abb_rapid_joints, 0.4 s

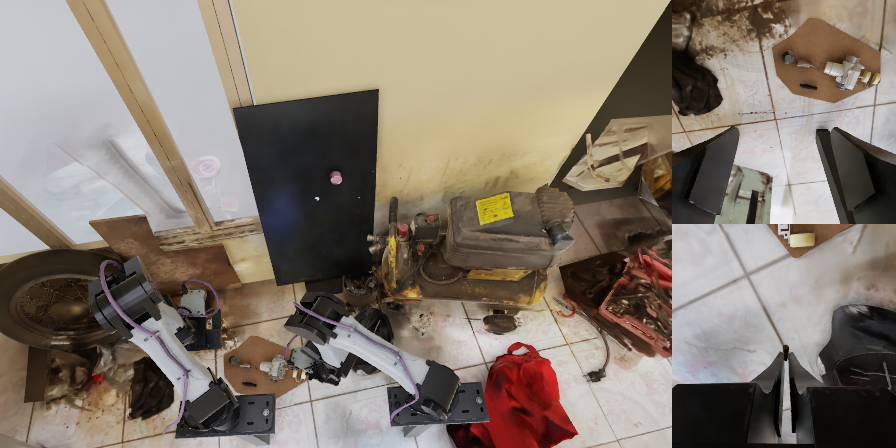R joints 57 174 60 43 -7 -17, 145 16 130, 6 34 -94, 97 -25 -2, 4. L joints 35 122 26 26 14 33, 215 354 324, 41 -1 -91, 0 -100 1, 86. Camera -148 -25 1443, 54 -1 -84, -5 -100 -2
T_ROB_R: MoveAbsJ [57.1,173.6,59.7,42.6,-7.5,-17.1], vmax, fine, tool0;
T_ROB_R: g_MoveTo 4.1;
T_ROB_L: MoveAbsJ [35.3,121.9,25.9,25.6,14.2,32.7], vmax, fine, tool0;
T_ROB_L: g_MoveTo 86.4;

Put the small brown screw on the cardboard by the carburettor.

T_ROB_R: MoveAbsJ [62.6,172.4,69.3,33.1,-5.0,-13.2], vmax, fine, tool0;
T_ROB_R: g_MoveTo 0.0;
T_ROB_L: g_MoveTo 87.0;
